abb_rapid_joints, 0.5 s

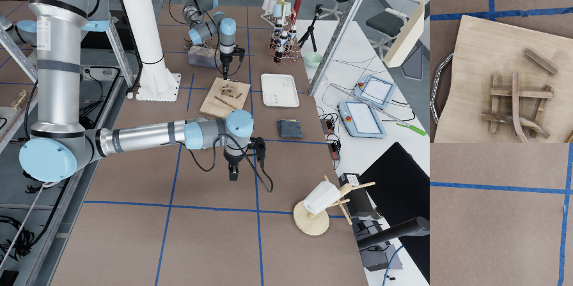R joints 83 -95 105 -91 139 8, 457 -707 224, -2 10 -100, 4 -99 -10, 88. L joints -28 -148 -83 -81 -109 -67, 424 -33 132, 0 0 -100, -6 -100 0, 30. Camera 409 -1132 990, -2 57 -82, 100 5 0
T_ROB_R: MoveAbsJ [82.9,-95.1,104.8,-90.7,138.8,7.5], vmax, fine, tool0;
T_ROB_R: g_MoveTo 87.6;
T_ROB_L: MoveAbsJ [-28.1,-148.0,-83.4,-81.4,-108.7,-66.8], vmax, fine, tool0;
T_ROB_L: g_MoveTo 29.6;

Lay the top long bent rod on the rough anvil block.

T_ROB_L: MoveAbsJ [-28.0,-148.6,-82.3,-82.1,-108.6,-66.9], vmax, fine, tool0;
T_ROB_L: g_MoveTo 29.5;
